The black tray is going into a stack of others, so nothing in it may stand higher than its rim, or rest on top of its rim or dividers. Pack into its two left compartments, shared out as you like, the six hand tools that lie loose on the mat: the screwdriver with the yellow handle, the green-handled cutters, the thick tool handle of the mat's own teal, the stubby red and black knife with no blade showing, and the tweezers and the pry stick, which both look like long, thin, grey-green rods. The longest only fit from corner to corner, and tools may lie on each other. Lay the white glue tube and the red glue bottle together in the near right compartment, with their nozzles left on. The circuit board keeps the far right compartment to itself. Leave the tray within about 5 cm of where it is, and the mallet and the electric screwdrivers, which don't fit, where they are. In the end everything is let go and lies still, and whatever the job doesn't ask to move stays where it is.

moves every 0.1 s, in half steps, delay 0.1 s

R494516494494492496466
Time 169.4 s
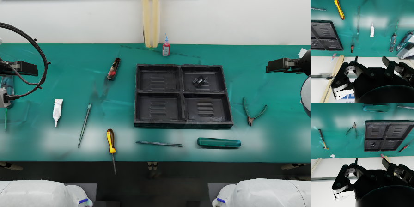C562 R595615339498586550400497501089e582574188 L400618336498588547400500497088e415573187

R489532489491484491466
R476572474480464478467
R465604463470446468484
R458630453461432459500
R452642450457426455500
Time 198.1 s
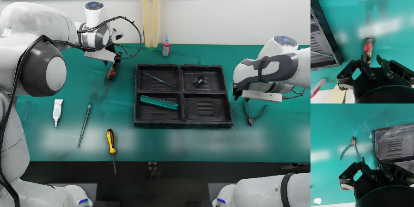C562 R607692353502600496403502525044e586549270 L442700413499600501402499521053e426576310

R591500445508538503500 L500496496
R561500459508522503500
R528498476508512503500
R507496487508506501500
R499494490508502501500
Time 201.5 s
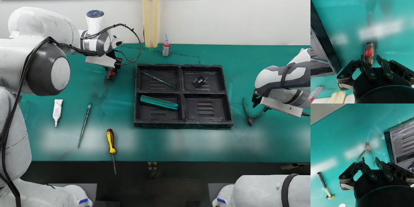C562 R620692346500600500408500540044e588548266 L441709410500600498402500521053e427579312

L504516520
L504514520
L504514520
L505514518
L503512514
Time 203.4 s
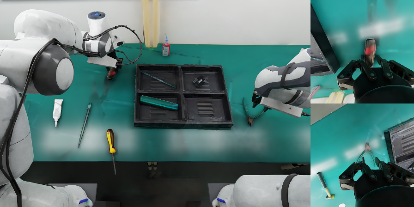C562 R619692346500600500408500540044e588548266 L441712413500600500402500520037e427582314

L498496494500500500463
L498476494500500500463
L498456494500500500463
L498406496500506500490
L498362496500514500490
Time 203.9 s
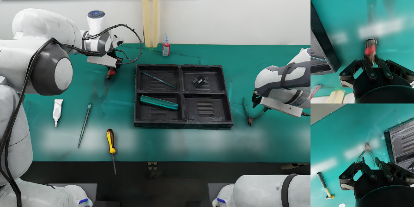C562 R619692346500600500408500540044e588548266 L441708413500600500402500520036e427579311

L529360462500540500490
L558376428500566500490
L587426389500582502490
L605468362500590502490
L610494350502592502490
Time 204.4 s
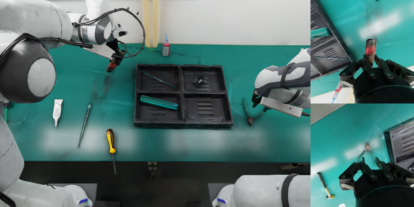C562 R619692346500600500408500540044e588548266 L454687401501600499414502551036e427567300

L612502354504594502490
L609502360506592502490
L609496364506592500490
L609492368506592500490
L608490372506594500490
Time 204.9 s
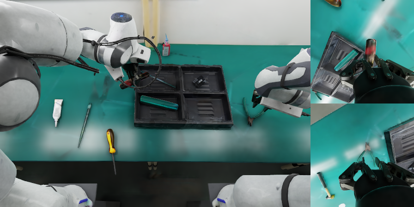C562 R619692346500600500408500540044e588548266 L478689373500600497454503589036e430558288

L608500374506594500490
L610512378506594498490
L592520403506574498490
L574522426506554498490
L541530467506534498490
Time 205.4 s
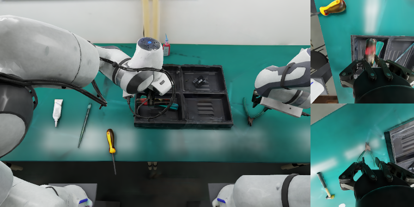C562 R619692346500600500408500540044e588548266 L498692348499600497501503600036e434556281

L518538495506520496490
L507548515506514496490
L506558521504510496490
L508564523504508496490
L512566521502506496490
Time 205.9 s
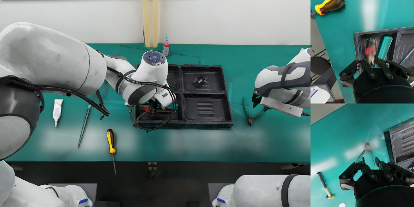C562 R619692346500600500408500540044e588548265 L499699345499600499508501600036e436557282

L515562519502504498490
L517556517
L517544517
L517534515504502496490
L517522519504502496490
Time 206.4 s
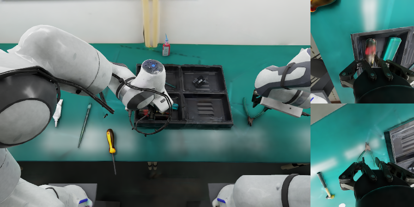C562 R619692346500600500408500540044e588548265 L498708344499600498509502600036e438560288

L517512519504502498490
L517508519506502498490
L517506519506502498490
L517506519
L517506519
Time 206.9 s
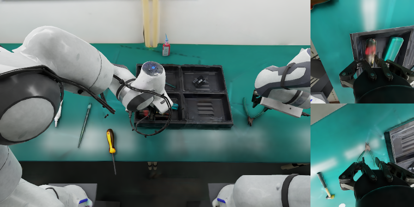C562 R619692346500600500408500540044e588548265 L498709344499600499510501600036e439561289

L515506517
L513506513
L509504509
L506502504
hold
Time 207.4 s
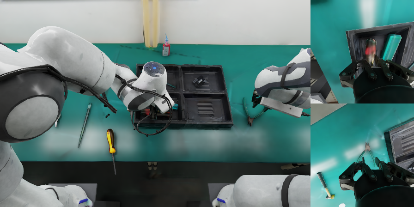C562 R619692346500600500408500540044e588548265 L500710346500600500510500599036e440562290

hold
hold
L498498500
L496498500
L496498500
L498498498
L498498498
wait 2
L498498498500500500514
L498496498500500500509
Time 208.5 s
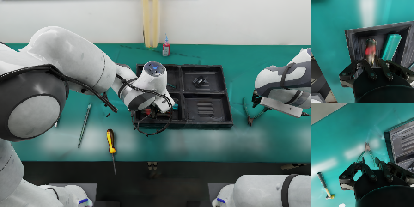C562 R619692346500600500408500540044e588548265 L500710347500600500510500599036e440563290

L498496498500500500509
L498496498500500500505
L498496498
L498498498
L498498498
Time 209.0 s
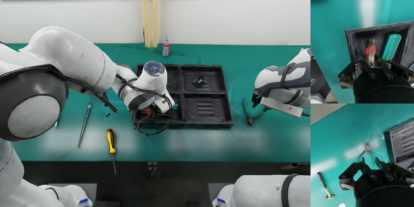C562 R619692346500600500408500540044e588548265 L500710347500600500510500599045e440562290

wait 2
L498498498
L498500498
L498500496
L496500496
L496500496
L498478498
L498458498
L496406498498490500482
L490360495498480500482
L433370487498452500483
